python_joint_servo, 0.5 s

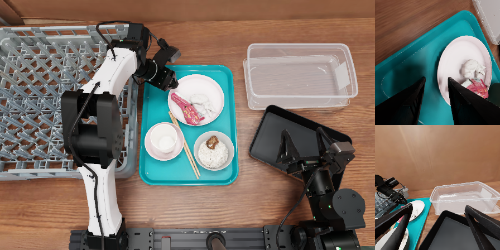R joints 6 1 2 -4 -1 13, 244 -225 202, 99 10 -1, 10 -97 -21, 88. L joints -8 134 106 -50 30 27, 481 102 43, 11 -52 -85, -63 -69 35, 40. Camera 65 39 788, 33 2 -94, -2 -100 -2
right.servo_j([0.103, 0.026, 0.039, -0.069, -0.011, 0.226])
right.gripper.move(0.088)
left.servo_j([-0.143, 2.346, 1.858, -0.876, 0.518, 0.463])
left.gripper.move(0.040)

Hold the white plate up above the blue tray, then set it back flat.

left.servo_j([-0.160, 2.323, 1.791, -0.821, 0.510, 0.420])
left.gripper.move(0.039)
